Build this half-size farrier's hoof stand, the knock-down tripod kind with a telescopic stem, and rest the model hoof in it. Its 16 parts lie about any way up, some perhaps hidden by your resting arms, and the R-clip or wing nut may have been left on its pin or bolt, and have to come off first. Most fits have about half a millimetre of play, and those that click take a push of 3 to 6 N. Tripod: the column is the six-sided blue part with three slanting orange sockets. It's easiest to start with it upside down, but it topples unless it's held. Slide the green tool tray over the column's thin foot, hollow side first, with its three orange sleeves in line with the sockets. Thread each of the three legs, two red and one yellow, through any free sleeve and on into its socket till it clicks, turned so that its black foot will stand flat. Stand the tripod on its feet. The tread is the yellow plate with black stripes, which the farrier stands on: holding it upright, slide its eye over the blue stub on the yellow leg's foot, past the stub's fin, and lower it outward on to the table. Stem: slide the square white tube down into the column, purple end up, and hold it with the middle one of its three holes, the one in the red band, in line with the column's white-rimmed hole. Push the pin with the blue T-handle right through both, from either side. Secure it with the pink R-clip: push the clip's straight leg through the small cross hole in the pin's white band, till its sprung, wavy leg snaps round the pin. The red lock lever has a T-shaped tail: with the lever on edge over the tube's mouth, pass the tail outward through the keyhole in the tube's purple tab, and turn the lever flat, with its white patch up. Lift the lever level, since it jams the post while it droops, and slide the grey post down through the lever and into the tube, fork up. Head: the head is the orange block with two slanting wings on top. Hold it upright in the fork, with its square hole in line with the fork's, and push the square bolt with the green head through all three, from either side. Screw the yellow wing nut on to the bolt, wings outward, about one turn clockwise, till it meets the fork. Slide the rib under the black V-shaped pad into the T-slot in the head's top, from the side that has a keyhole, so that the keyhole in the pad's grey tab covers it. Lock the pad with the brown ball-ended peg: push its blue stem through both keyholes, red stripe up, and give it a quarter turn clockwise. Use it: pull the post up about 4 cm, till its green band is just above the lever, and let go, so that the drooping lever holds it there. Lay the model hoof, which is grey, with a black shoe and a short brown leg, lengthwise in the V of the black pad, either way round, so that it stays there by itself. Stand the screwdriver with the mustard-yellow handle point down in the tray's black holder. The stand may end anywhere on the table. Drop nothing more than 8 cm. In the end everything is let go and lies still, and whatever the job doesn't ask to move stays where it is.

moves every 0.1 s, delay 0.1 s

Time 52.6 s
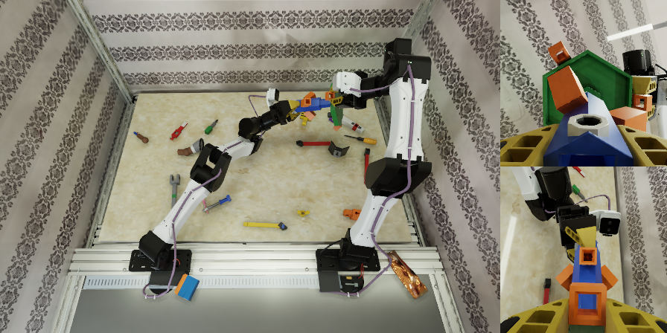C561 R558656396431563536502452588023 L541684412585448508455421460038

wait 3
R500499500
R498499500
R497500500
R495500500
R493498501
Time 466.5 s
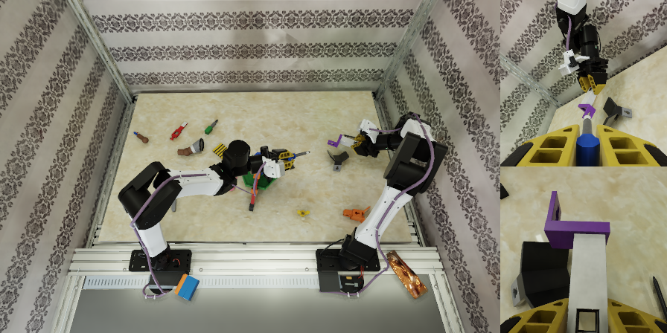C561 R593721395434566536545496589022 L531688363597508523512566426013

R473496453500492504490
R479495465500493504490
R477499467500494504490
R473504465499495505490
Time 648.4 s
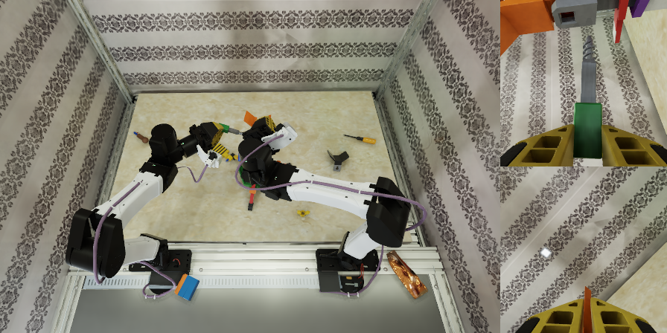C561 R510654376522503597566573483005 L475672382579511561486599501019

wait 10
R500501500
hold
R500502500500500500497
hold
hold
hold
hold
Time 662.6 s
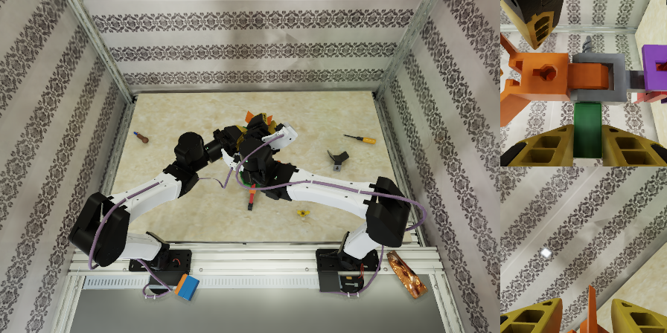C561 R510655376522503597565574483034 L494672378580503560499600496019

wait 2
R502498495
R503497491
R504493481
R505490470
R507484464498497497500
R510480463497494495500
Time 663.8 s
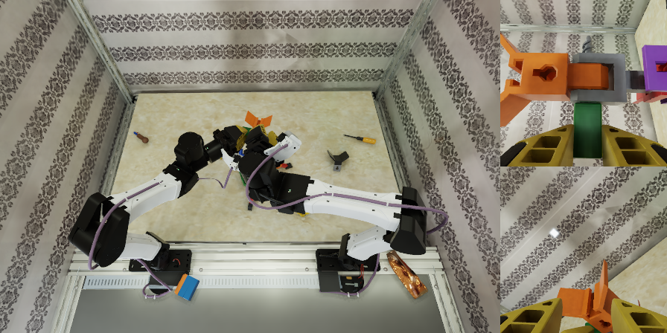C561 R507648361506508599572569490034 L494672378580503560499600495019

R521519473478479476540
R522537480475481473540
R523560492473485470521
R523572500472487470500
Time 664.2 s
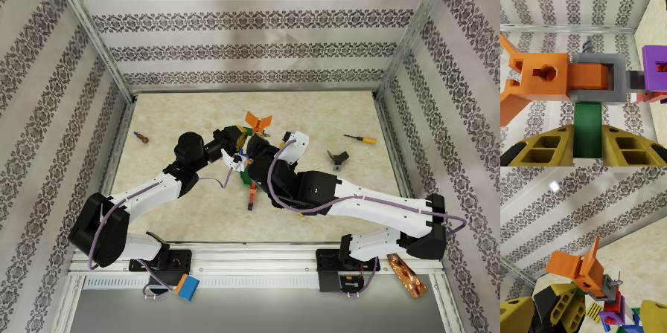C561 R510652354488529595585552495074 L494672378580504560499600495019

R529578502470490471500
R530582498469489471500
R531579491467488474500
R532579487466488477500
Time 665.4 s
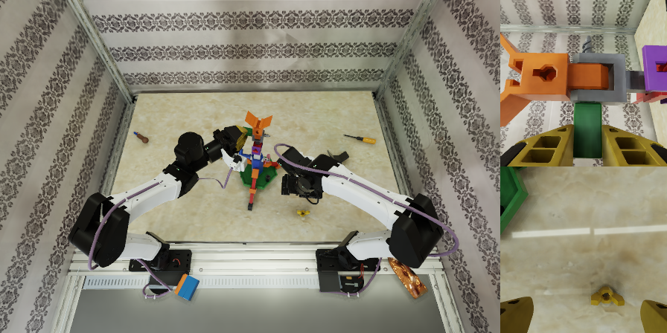C561 R538714345500597523600502491074 L494672378580504559499600495019

R514514466479496500500
R511507474486496499500
R509503481490497498500
R510502484492498497500
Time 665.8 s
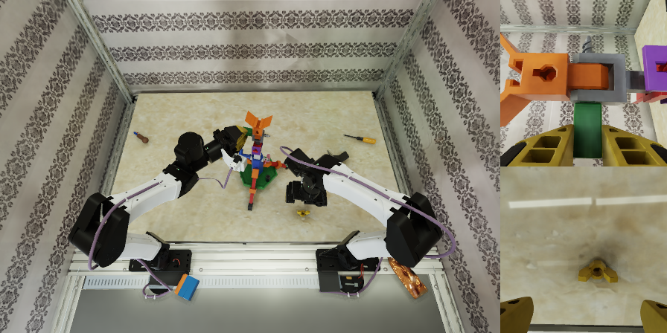C561 R540719338497600507600503493074 L494672378580504559499600495019

R511502486493498496500
R511502487494498495500
R511502487494498495500
R510502489495499496500
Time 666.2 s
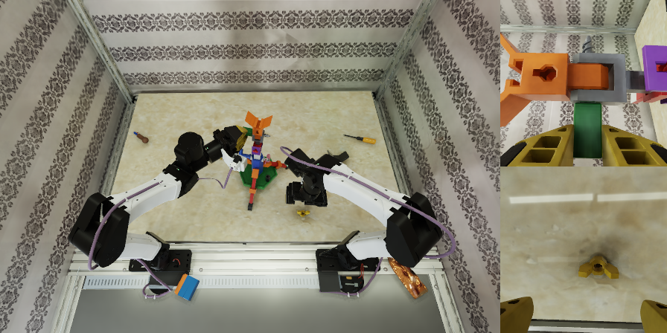C561 R540719337497600505600503494074 L494672378580504559499600495019

R508502491496499497500
R505501494498500498500
R502500497
hold
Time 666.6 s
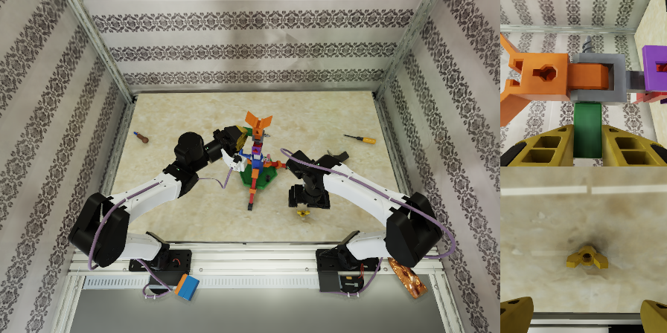C561 R543720335500600500600500495074 L494672378580504559499600495019

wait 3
R499499501
R499499502
R499499502
R499499501
R499499501
R499499501
R499507502
R498515502500500500500
R497526503
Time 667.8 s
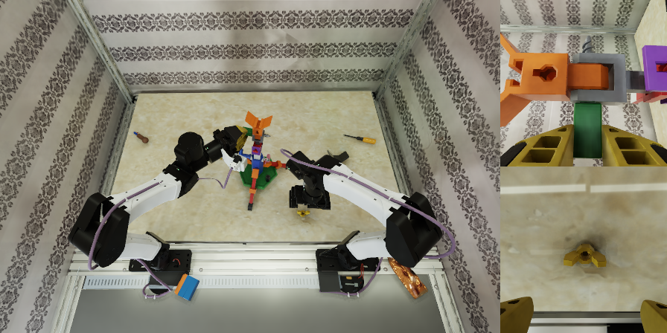C561 R543721334501600499600499495074 L494672377580504559499600495019

R495530506
R493526508
R492520509502500503500
R491517510503500503500
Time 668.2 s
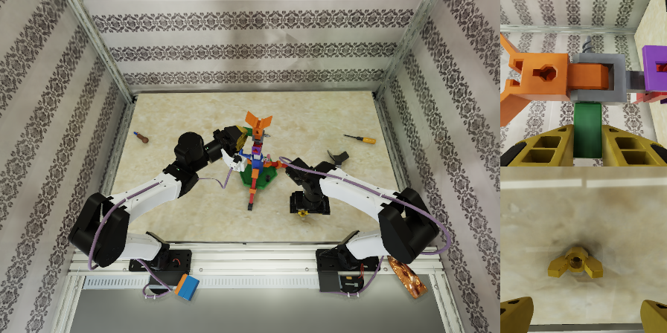C561 R544728332503600497600497495074 L494672377580504559499600495019

R493518509502500503500
R494518507
R494516507
R494513508
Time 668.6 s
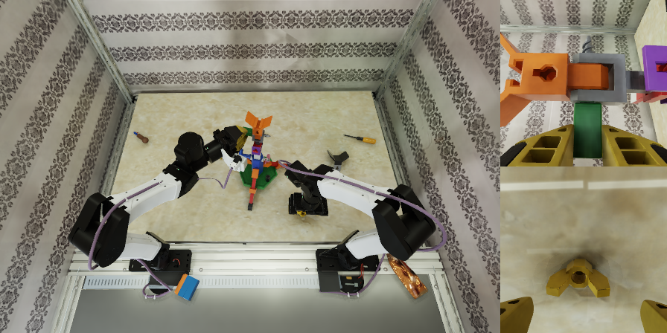C561 R544733333502600498600498495074 L494672377580504559499600495019

R494512507
R494512507
R495513506
R495512505
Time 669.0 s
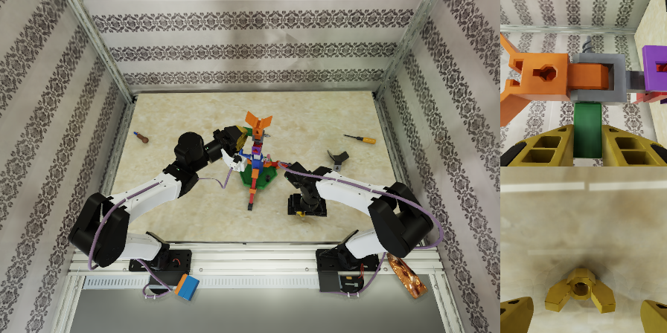C561 R544736333502600499600498495074 L494672377580504559499600495019

R496510505
R495507505
R496505505
R496505504
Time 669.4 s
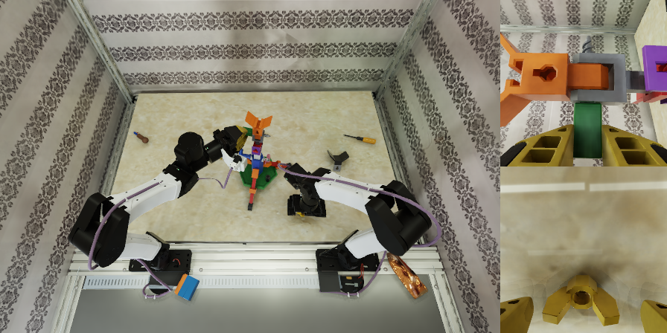C561 R543737334501600499600499495074 L494672377580504559499600495019

R496505504
R497505504
R497504503
R498502502
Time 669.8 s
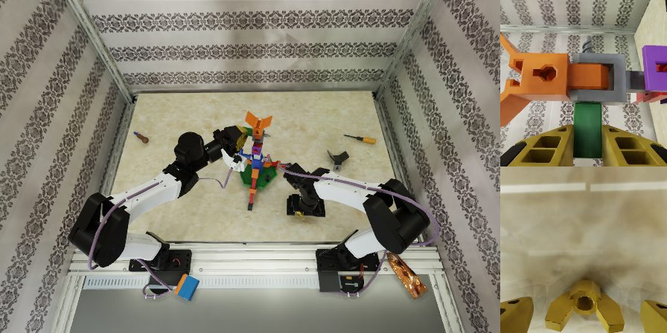C561 R543738334501600499600499495074 L494672377580504559499600495019

hold
hold
hold
hold
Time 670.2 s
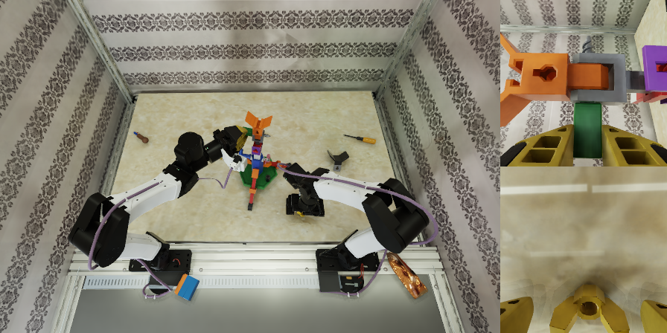C561 R542738335500600500600500495074 L494672377580504559499600495019

R501500500500499499460
R501500500500499499460
R501500500500499499460
R501499500500500499460
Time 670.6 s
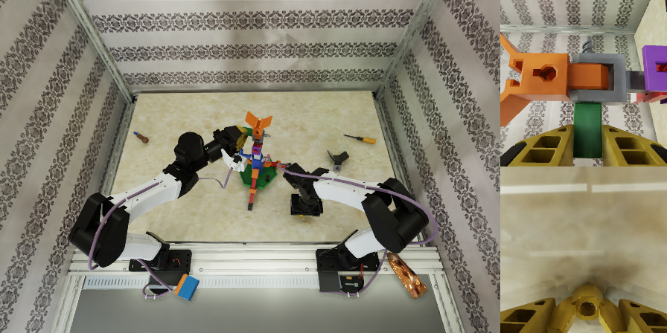C561 R542739335500600499600500495043 L494672377580504559499600495019

R501499500500500500460
R500499500500500500460
R500492500
R500484500
R500477499
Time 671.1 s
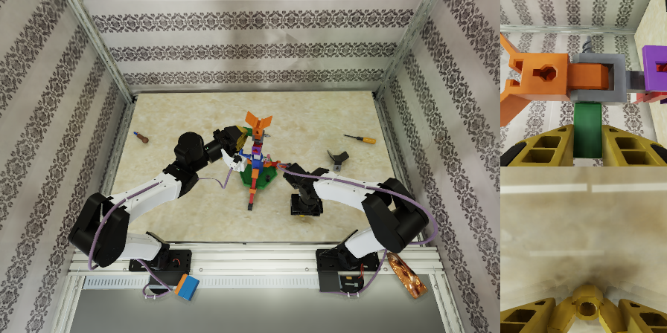C561 R542738335500600499600500495043 L494672377580504559499600495019

R500470500
R499473501
R500481500
R502488498
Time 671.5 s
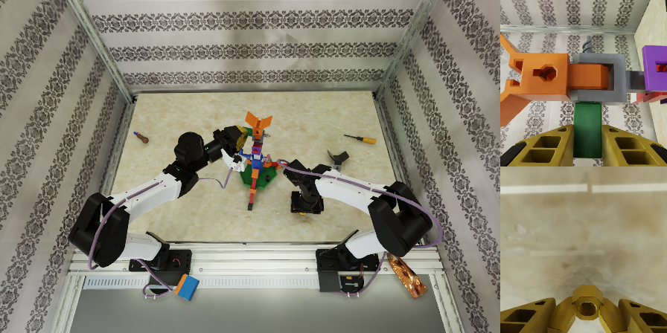C561 R542734335500600499600500495043 L494672377580504559499600495019

R501490498
R500490500
R499490501
R499491501
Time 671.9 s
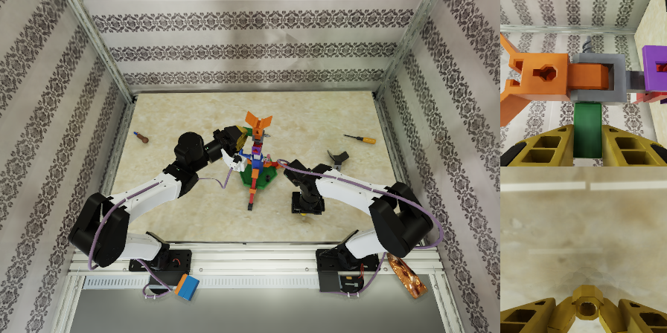C561 R543733334501600498600499495043 L494672377580504559499600495019

R499493502
R500497500
hold
hold
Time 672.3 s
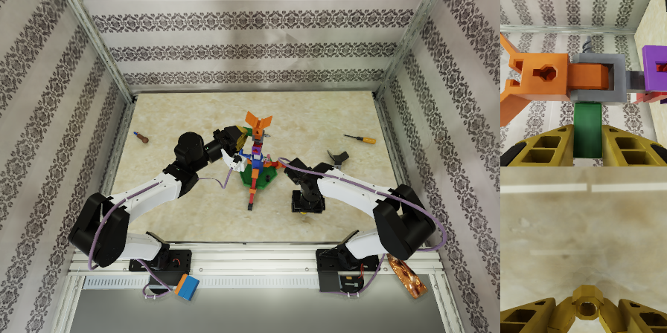C561 R542731334500600499600500495043 L494672377580504559499600495019

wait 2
R497499503501498502490
R496498505502497503490
R491495512505492508490
R486492518508488513490
R480486526512483517490
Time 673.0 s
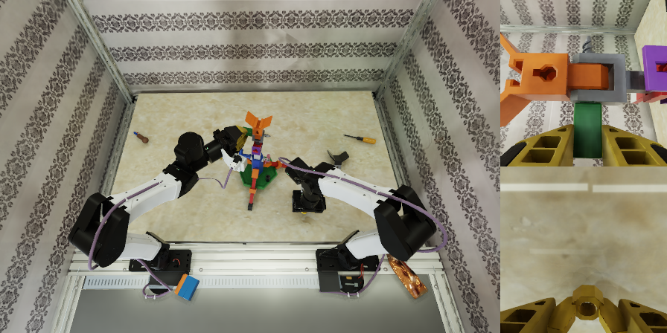C561 R543730335498600500600502499043 L494672377580504559499600495019

R475483532516480520490
R474479536520477521490
R473476539523475522490
R474472540526473520490
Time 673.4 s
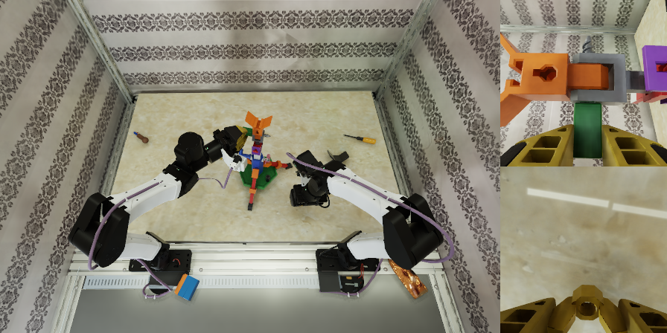C561 R539725341482598509597516515043 L494672377580504559499600495019

R475469540528473519490
R477466539531472517490
R479462540534473516490
R481458538537473513490
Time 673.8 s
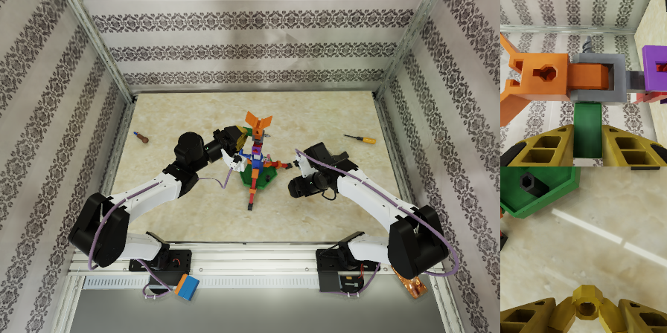C561 R536718350464590524588524541043 L494672377580504559499600495019

R483456537538473511490
R486454534540473509490
R488452533541474507490
R490449531544475505490
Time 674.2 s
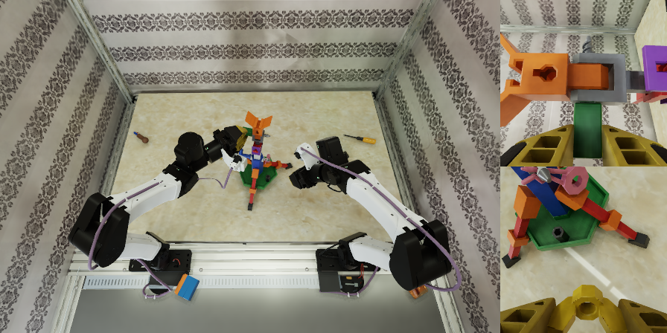C561 R535707359450577540574515565043 L494672377580504559499600495019

R492446528545476503490
R494445525547477501490
R496444522548477499490
R494447519548477497490
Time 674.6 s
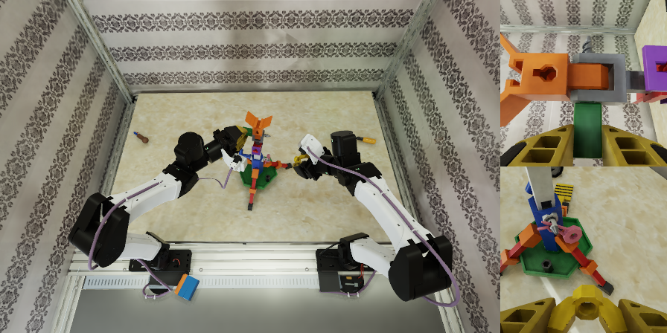C561 R536694365440559554560488579043 L494672377580504559499600495019

R493450516548477495490
R487458514547476494490
R484464513546475494490
R480470510545473494490
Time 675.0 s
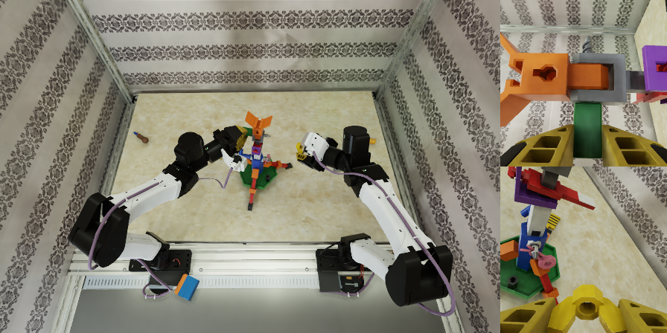C561 R536682369432541561542454578043 L494672377580504559499600495019

R479475510545473493490
R480480507545474493490
R481481504546474493490
R483482501547475493490
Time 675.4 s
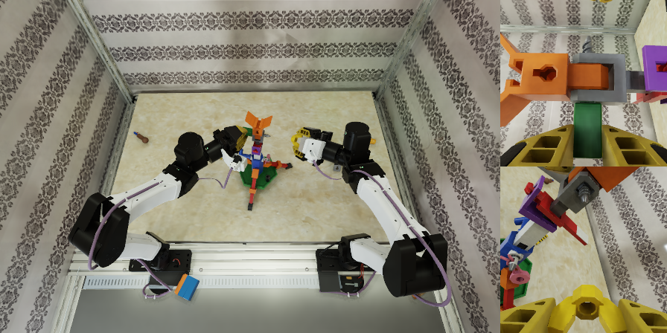C561 R532677372421526555521426564043 L494672377580504559499600495019

R484483499548476493490
R486486495549477494490
R488489492549477494490
R488491490548479494490
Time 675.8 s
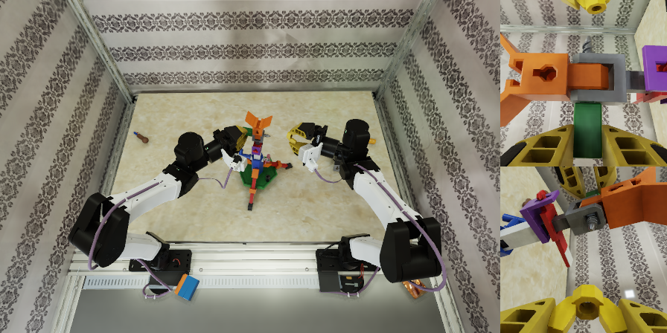C561 R528674373411513544503406533043 L494672377580504559499600495019

R488492488548480494490
R482495489542483496490
R476498492535485497490
R478500494525490498490
